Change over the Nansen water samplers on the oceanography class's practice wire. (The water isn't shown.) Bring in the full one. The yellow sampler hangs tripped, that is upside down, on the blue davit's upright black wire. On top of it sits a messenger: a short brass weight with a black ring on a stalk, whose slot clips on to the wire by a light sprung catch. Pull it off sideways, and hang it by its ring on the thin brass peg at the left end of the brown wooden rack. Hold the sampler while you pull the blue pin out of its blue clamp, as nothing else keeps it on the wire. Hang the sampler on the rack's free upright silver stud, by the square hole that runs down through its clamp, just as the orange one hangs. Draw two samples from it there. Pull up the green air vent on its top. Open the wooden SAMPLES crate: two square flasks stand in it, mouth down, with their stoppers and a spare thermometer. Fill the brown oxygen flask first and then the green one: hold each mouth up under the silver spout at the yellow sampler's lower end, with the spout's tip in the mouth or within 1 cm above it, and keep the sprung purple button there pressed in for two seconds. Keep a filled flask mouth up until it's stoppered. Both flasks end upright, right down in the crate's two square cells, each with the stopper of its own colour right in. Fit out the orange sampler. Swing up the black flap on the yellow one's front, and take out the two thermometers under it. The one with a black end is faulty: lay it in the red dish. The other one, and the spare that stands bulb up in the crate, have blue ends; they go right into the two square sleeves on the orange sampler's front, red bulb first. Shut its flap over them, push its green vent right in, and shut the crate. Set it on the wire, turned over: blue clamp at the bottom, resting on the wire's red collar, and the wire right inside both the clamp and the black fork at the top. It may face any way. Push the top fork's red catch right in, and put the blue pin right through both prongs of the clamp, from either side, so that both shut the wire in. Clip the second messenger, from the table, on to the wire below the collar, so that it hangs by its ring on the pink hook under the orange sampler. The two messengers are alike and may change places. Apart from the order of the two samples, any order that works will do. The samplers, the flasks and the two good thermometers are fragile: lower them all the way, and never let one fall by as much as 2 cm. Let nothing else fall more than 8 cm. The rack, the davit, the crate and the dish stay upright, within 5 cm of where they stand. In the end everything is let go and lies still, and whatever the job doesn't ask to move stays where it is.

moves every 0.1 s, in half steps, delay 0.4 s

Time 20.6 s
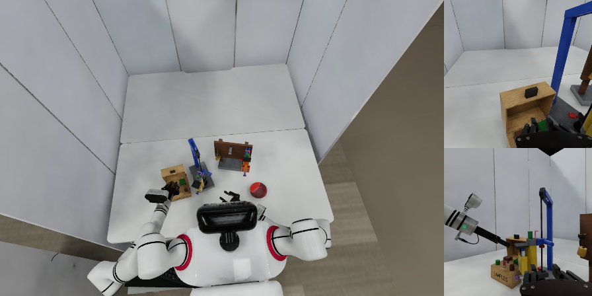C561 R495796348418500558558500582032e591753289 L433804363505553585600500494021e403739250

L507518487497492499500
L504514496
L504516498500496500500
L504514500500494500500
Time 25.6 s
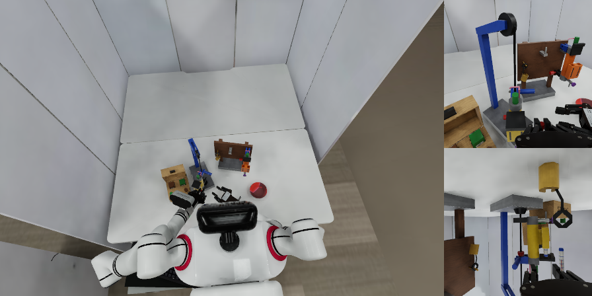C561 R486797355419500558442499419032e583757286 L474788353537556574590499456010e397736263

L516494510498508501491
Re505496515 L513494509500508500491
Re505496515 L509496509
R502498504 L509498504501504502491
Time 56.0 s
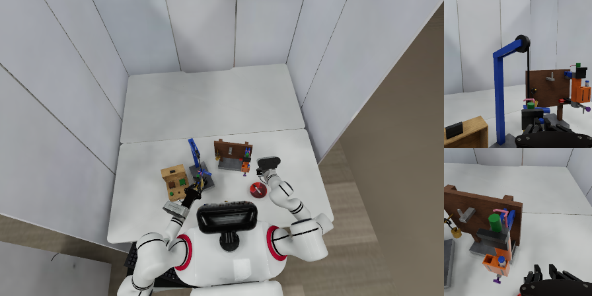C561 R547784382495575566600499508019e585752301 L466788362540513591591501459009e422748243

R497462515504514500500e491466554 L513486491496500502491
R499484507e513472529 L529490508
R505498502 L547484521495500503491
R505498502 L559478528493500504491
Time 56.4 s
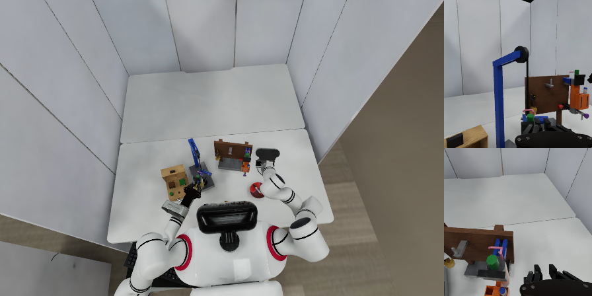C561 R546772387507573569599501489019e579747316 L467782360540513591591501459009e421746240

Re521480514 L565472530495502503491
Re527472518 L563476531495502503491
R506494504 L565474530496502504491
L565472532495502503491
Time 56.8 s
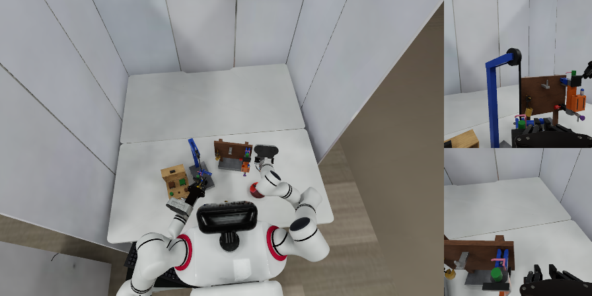C561 R546771388508572569599501488019e580743321 L476779363540518590591502459009e424748242

L542480521
Re528464520 L543482519500502500491
Re532458524 L556482521503504501491
R504496504 L569472526504506498491
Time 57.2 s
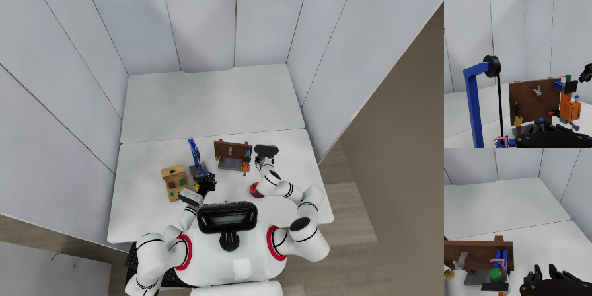C561 R547770388508572569599500488019e582740323 L487776368541523588591502458009e429752246

L542484517
R499504498e522468516 L546484515507504496491
Re525460519 L558486518512508496491
R505496502 L573474519514510493491e523510537
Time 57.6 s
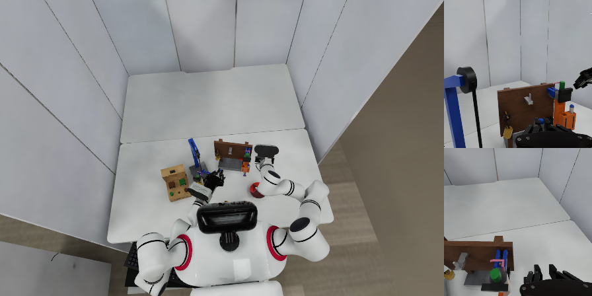C561 R547770388508572569599500488019e585736325 L499772373544522587589502455009e435756253

L545480513509506495491e512506528
L540484509511508499491
Re516468514 L541486511511508495491
Re516466514 L544486511513508498491
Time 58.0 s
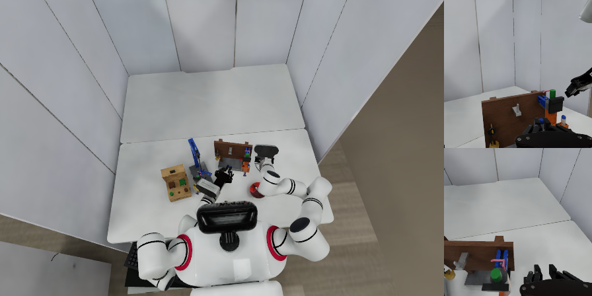C561 R547770388508572569599500488019e587733327 L508770375548516586587501451009e439757258

R502496504 L539486510513506500492
L532488506513504503492
L525492505513502503492
Re511476508 L518492504510502502491
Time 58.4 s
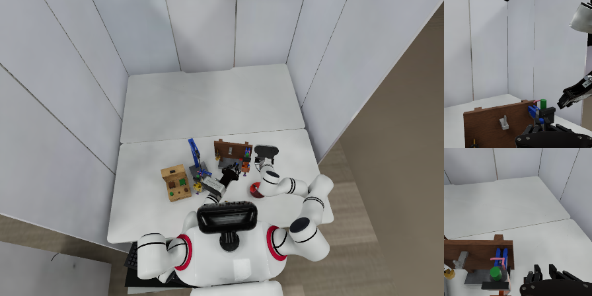C561 R547770388508572569599500488019e588731328 L516768377553510584585500447009e439758264

Re510474511 L512498505507502505491e481498537
R502498504 L508504507e476496541
L506506508
L506504508
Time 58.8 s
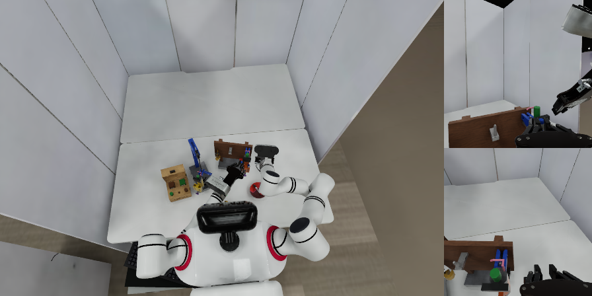C561 R547771388508572569599501488019e589729329 L521766378555505584584502445009e438759270

L508504507e486494534
L506502508e481492543
Re507484505 L504502504
Re506486504
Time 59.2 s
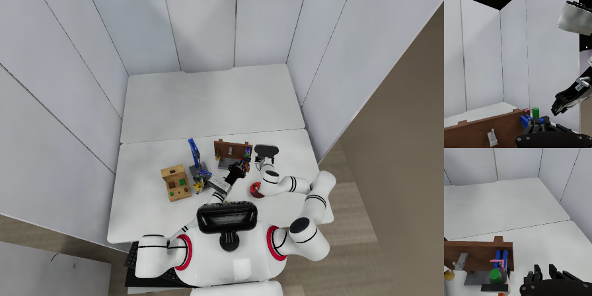C561 R547771388508572569599500488019e589726330 L522767379555505583583504445009e435758276

hold
hold
hold
hold
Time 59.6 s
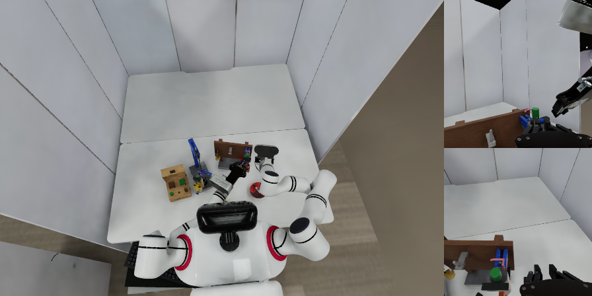C561 R547771388508572569599500488019e590725330 L523767380555505583583504445009e433757281

hold
hold
hold
hold
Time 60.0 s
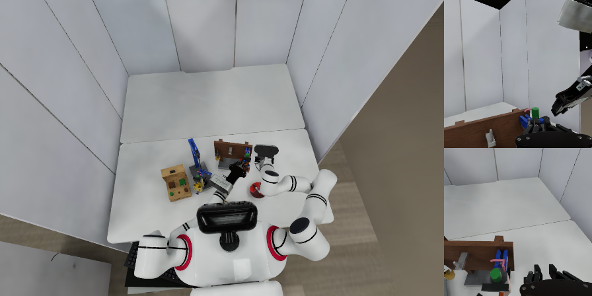C561 R547771388508572569599500488019e590725330 L523767380555505583583504445009e433757281

L497506499
L497512499
L498518501498500501491e488492524
L500522504e489492530
L501528506495502503491
L501530506491502505491
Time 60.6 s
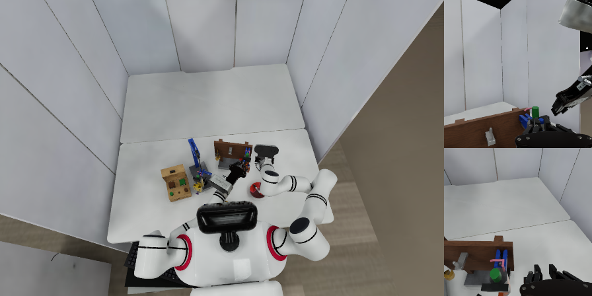C561 R547771388508572569599500488019e590725330 L523769380555505583583503445009e433757282

L500520504492500502491
L501516502e495492525
L503516501e491490531
L499516503
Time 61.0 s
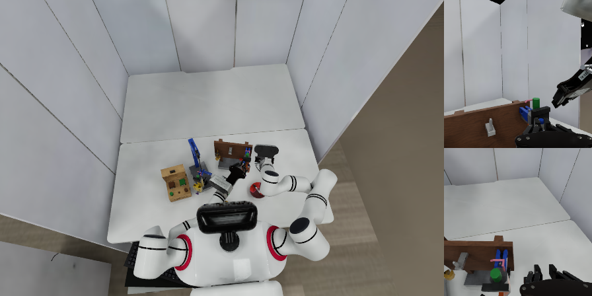C561 R547771388508572569599500488019e590725330 L523774381555510583583502444009e431756286

L498512501501500502491
L500506500
L502506499e497492520
L503508501e495490525
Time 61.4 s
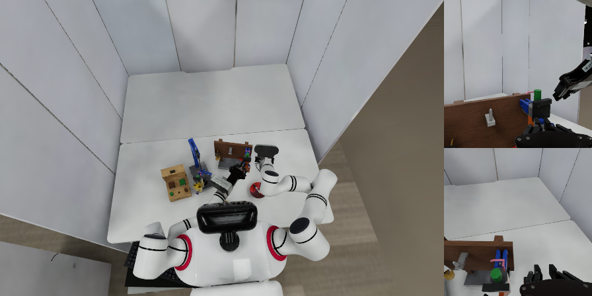C561 R547771388508572569599500488019e590725330 L523778382555511583583501444009e431755289

L501510502
L498510501
hold
hold
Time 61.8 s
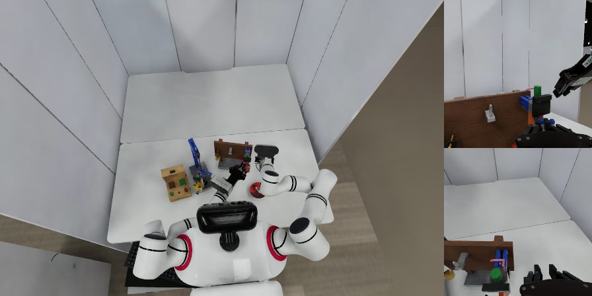C561 R547771388508572569599500488019e590725330 L523780382555511583583500445009e431754291

hold
hold
L502500499498500501514
L502500499498500501508
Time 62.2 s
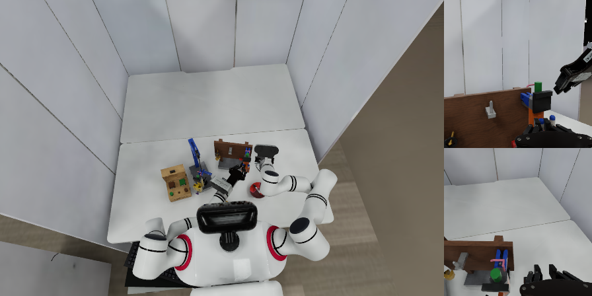C561 R547771388508572569599500488019e590725330 L523781382555511583583501445009e431754292

L500500500499500498506
hold
hold
hold
L492496488
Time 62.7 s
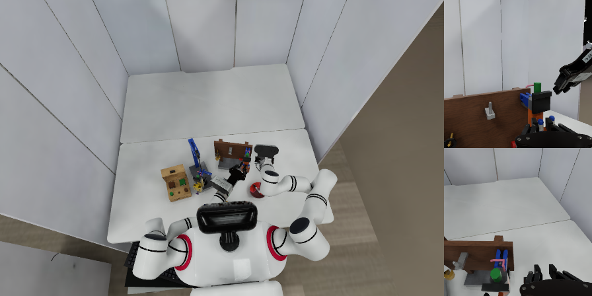C561 R547771388508572569599500488019e590725330 L523781382555511583583500445017e431754292

L486494478
L462504465494498501540
L442512460488496504540
L441516463487496505531
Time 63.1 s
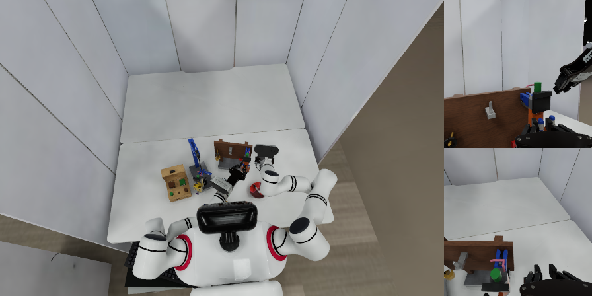C561 R547771388508572569599500488019e590725330 L523780381555511582583501444017e429754291

R493490499 L442518465487496505512
R484480499e485480519 L440518461488494506500
R480474501498500501500e480476523 L433522460486494507500
R490482503 L455516473490496503500
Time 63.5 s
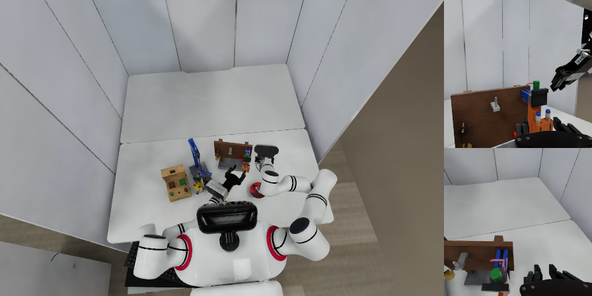C561 R547771388508572569599500488019e589724331 L515780373554517583584500445057e422753285

R479470504498502501500 L454514476491496505500e472488463
R464454500494502501500 L446514465488496506500e467484452
R447440502495500503500 L434518459485494505500
R467464501 L455516473490496503500
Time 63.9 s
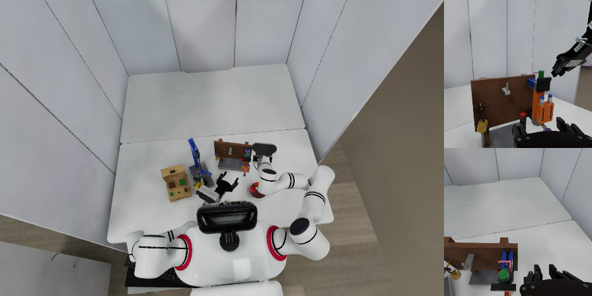C561 R544767388508573568599501488019e585720335 L505783366551525582585498448059e413750278

R468494498502500499500e472474516 L455516473491496505500
R464512496505504497500e464482514 L446514465488496506500
R453510499508500498500 L434518457486494507500
R469506500 L455514473491496505500e483480457
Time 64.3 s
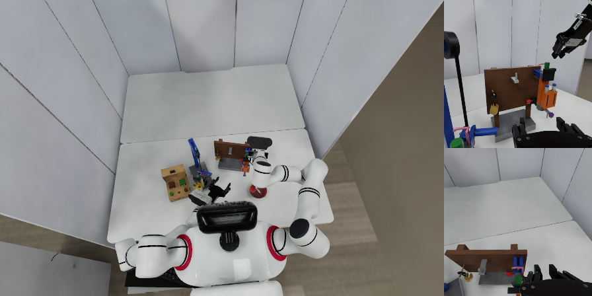C561 R537758389507575566599502487019e578716340 L496785360548532581586497450059e407746271

R488510499 L455520478489496505500e483480462
R500514500e504492503 L444522474485494505500
R500518500e505488502 L437524474485494510500
R501512502 L436532492484494513500
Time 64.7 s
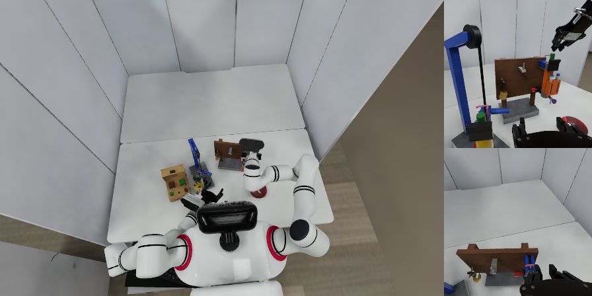C561 R530760388509573568599501486019e572713342 L486787353545540580588497452059e400741266

R501510502 L436540506483492511500e476474523
R500510500 L440534515486492512500e481478525
R500508500 L447538520485494510500
Re502484504 L451542532483494511500
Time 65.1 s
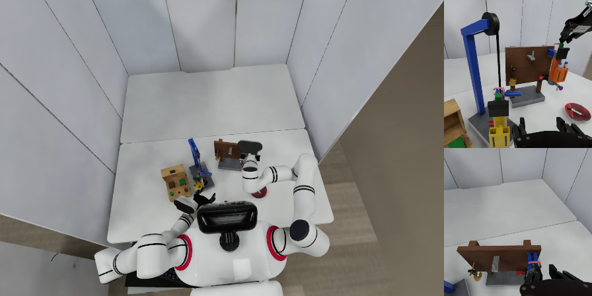C561 R530763388509572568599501485019e572713342 L476792349540551576590496456059e396735264

Re503478505 L448542535486492512500
R501496497 L473532536493496508500e504500543
R499492498 L494528532
R491492500 L507514519
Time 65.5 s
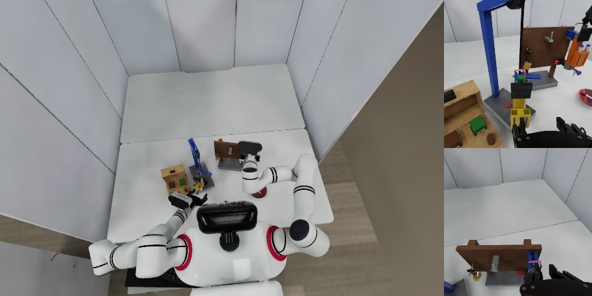C561 R530764389509572569599502485019e572712342 L464801353532562571592498461059e393732270

R486494503 L506504508
R485498501 L502500504
R489498501e489482505
R495504498e495482503
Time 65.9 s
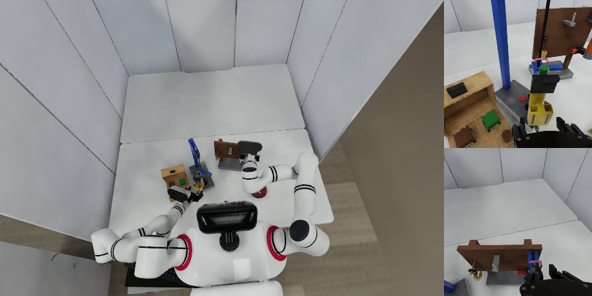C561 R529763389510572568599501485019e571709343 L461807358528566570593500462059e393731278

R497506499
R498516496
R498524496
R496518484
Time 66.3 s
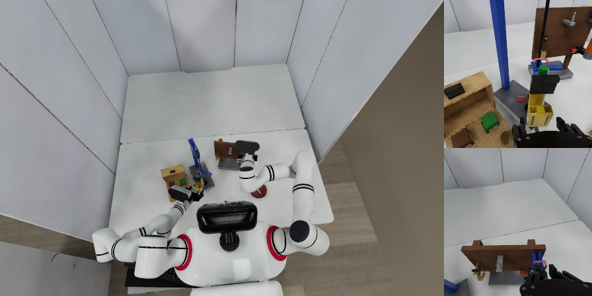C561 R527763389510572568599501485019e570708343 L461807358528566570593500462059e393732278

R496508475
R494506470
R493510468
R494514470e481496503
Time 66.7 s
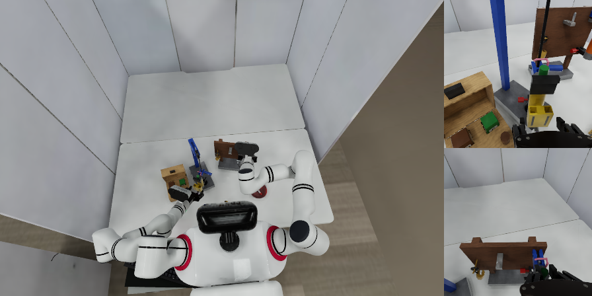C561 R527767387510572568599501485019e568709343 L461807358528566570593500463059e393732278

R495516476e484492504
R495512485
R495512489
R495514491
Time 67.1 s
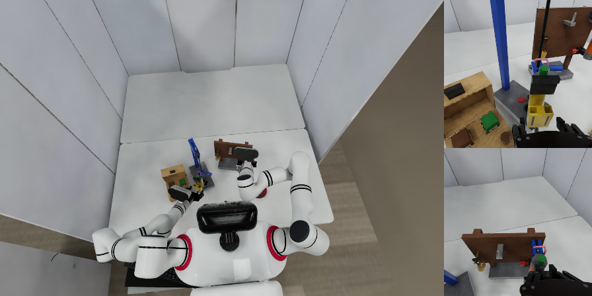C561 R526769381510572568599501484019e566711343 L461807358528566570593500462059e393732278

R498514492
R498512492e493488504
R499510494e493482504
R498506496
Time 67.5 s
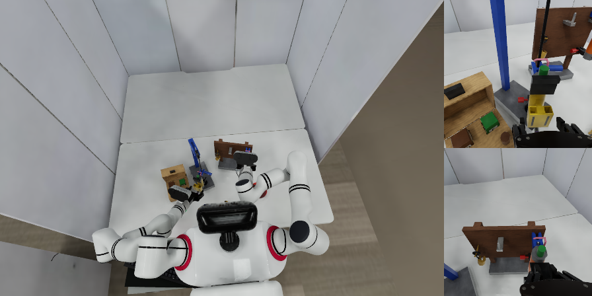C561 R525771379510572569599501485019e565710343 L461807358528566570593500462059e393732278

R498508496
R496510497
R496508497
R499504498
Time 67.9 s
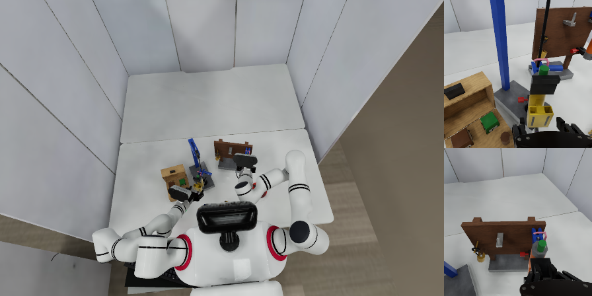C561 R526773378510572568599501485019e564709344 L461807358528566570593500462059e393732278

Re496490502
Re496490502
hold
hold
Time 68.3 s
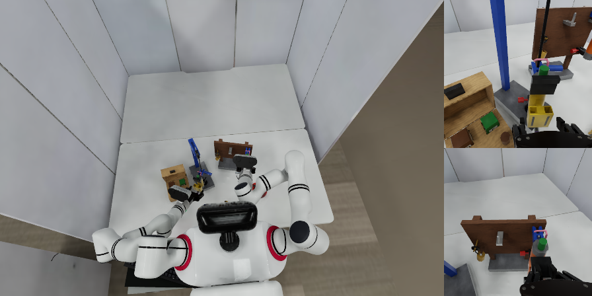C561 R525774378510572568599501485019e564709344 L461807358528566570593500462059e393732278

hold
R495486491
R493472486503498501500
R472462498505482502514
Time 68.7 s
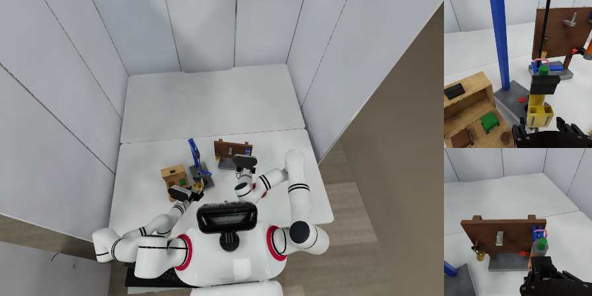C561 R525774378510572568599501485019e563708344 L461807358528566570593500462059e393732278

R459460512507470501514
R450456525510464502509
R447456529511462504500
R450462525510464506500
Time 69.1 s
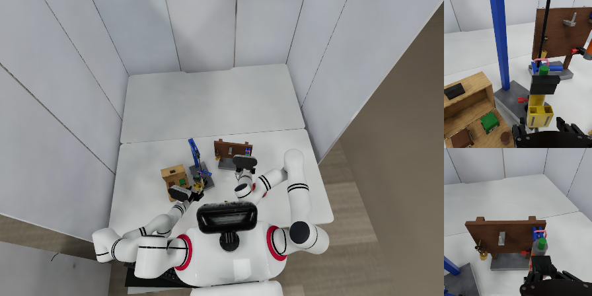C561 R521769376503571570600501494027e564705344 L461807358528566570593500462059e393732278

R454468524509464504500
R457480517512464505500
R460488514513466507500
R466506504511466508500
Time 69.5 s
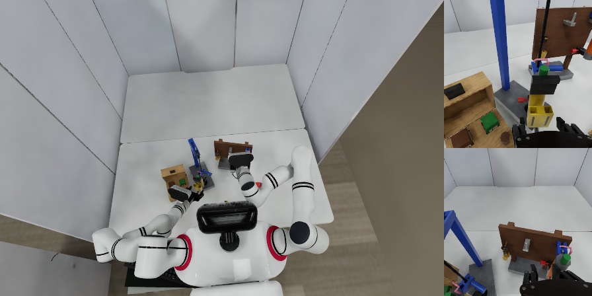C561 R511762380484567572598503518032e570700344 L461807358528566570593500462059e393732278

R467514501512466510500e572540470
R472532494512466510500e576562459
R475542490513468512500
R480554483513468512500
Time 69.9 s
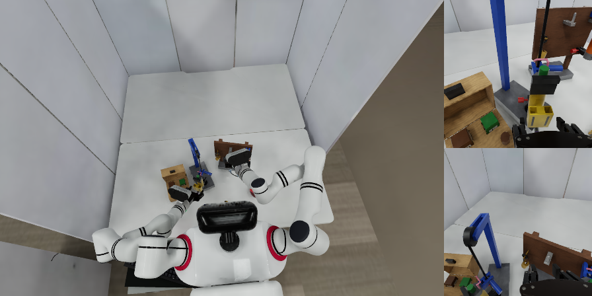C561 R501760382459559570588504547032e584702340 L461807358528566570593500462059e393732278

R478560480512466514500
R485574474505470520500e543630364
R483572471505470518500
R472560472507468519500
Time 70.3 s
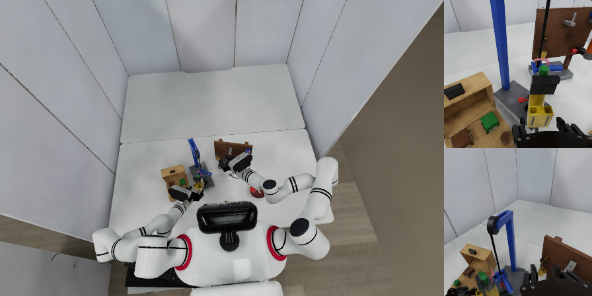C561 R495765381441549564574501568032e595715329 L461807358528566570593500462059e393732278

R475554477512468514500
R483530484507480510500
R482520487506484508500
R480524488508482507500
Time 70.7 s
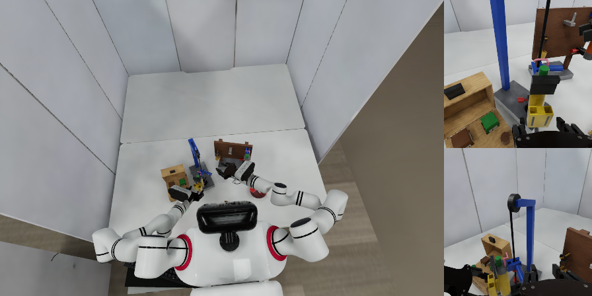C561 R491779376422537551556503583032e602735312 L461807358528566570593500462059e393732278

R483528488505482506500
R481516489505484506500e480496531
R487508493504492504500e487492527
R488498504
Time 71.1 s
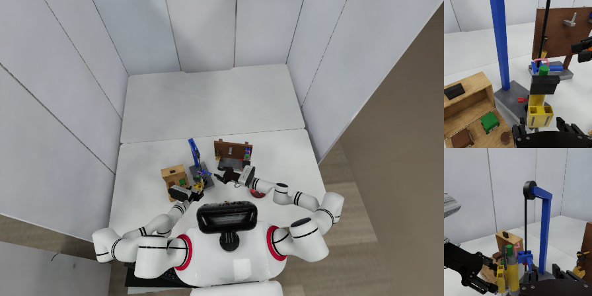C561 R488787374414530542544501590032e599738312 L461807358528566570593500462059e393732278

R487500505
R486504503500498500500
R488504504
R490502503
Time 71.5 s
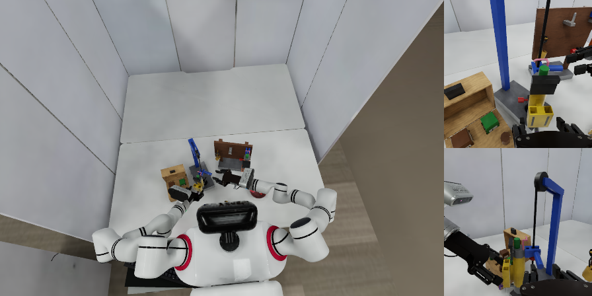C561 R485789373411526537538500592032e596738315 L461807358528566570593500462059e393732278

R489502501e489492519
R490502503501498502500e488492520
R495498507
R496498502
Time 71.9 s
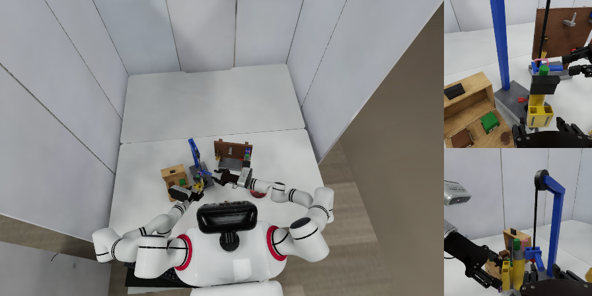C561 R483790373411526536538499593032e593738317 L461807358528566570593500462059e393732278

R496498497
hold
hold
hold
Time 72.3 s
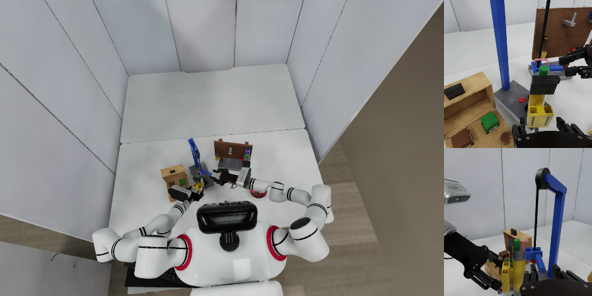C561 R482791374410526536537499593032e592738319 L461807358528566570593500462059e393732278

R495502503 L502502504
R491502505 L504506507
R485504505 L506512512
R479506508 L509516518
R479504508 L509514518
R481502507 L510512515
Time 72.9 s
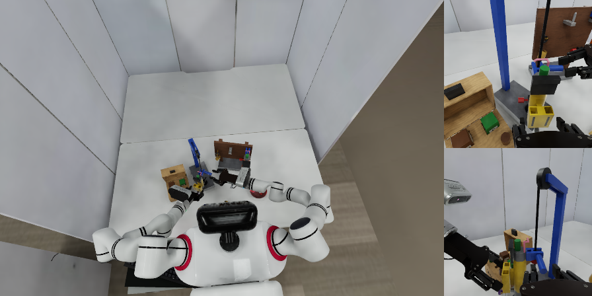C561 R481791374410526536537499593032e591738319 L462807359528566570593500462059e394732279

R489502505 L506506508499498498470
R496500502 L504502503499498498470
L500500500500500500480
L500500500500500500489
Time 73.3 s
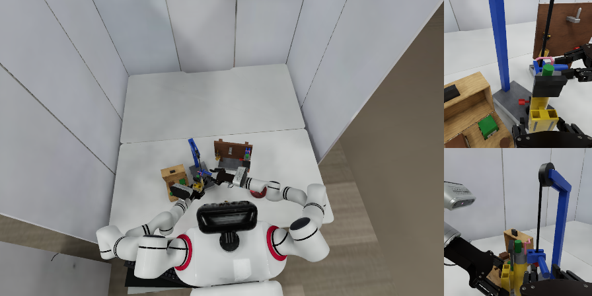C561 R477792375410526536537499593032e588739320 L463810363528566570593501462059e395734281

L500500500500500500489
L500500500500500500489
R501500502498500501468
R501500502498500501468
